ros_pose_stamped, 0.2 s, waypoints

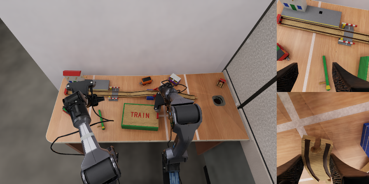R 260 -202 37, -7 -33 -94, 97 -23 0, 40. L 243 245 199, 46 8 -88, 18 -98 0, 53. Camera -130 13 921, 50 -1 -86, -2 -100 0
right_pose: {position: {x: 0.2602, y: -0.2020, z: 0.0370}, orientation: {x: 0.771, y: 0.612, z: -0.135, w: 0.109}}
right_gripper: {position: 0.0396}
left_pose: {position: {x: 0.2434, y: 0.2454, z: 0.1995}, orientation: {x: -0.967, y: -0.087, z: -0.239, w: 0.022}}
left_gripper: {position: 0.0529}

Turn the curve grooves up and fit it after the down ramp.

right_pose: {position: {x: 0.3053, y: -0.2879, z: 0.0640}, orientation: {x: 0.704, y: 0.689, z: -0.122, w: 0.124}}
right_gripper: {position: 0.0268}
left_pose: {position: {x: 0.2437, y: 0.2450, z: 0.1993}, orientation: {x: -0.967, y: -0.087, z: -0.240, w: 0.022}}
left_gripper: {position: 0.0542}
